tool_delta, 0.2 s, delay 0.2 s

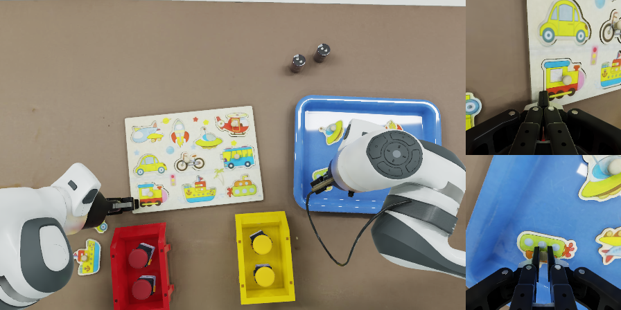R 224 844 68, -1 100 -1, 88 1 48, 12. L -218 847 6, 45 89 7, 89 -45 9, 1. Camera 867, 1 99 14, 100 -1 0

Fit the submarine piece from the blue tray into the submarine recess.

R498502500499500500488 L497489515503497500499
